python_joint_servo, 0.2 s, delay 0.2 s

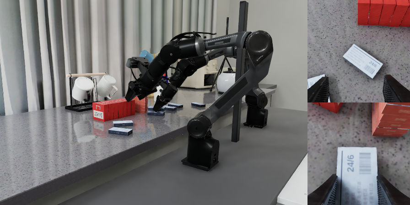R joints 60 117 -88 -31 44 56, 334 75 35, 56 18 -81, 35 -94 3, 35. L joints 12 53 -35 -17 36 23, 256 317 124, 73 -1 -68, -1 -100 0, 59. Camera -344 999 261, 59 -79 -17, -80 -60 1
right.servo_j([1.042, 2.047, -1.541, -0.542, 0.776, 0.985])
right.gripper.move(0.035)
left.servo_j([0.213, 0.920, -0.617, -0.291, 0.629, 0.394])
left.gripper.move(0.059)

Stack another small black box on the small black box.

right.servo_j([1.036, 2.060, -1.529, -0.552, 0.742, 1.006])
right.gripper.move(0.027)
left.gripper.move(0.060)
